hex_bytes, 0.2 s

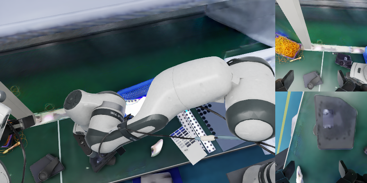R -82 957 253, 31 94 -14, -58 30 76, 89. L -351 632 221, -13 87 47, 95 -2 30, 89. Camera 1045, 0 89 46, 100 0 0

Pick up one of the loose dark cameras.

8718947B880385F7FB007800800800800800800000
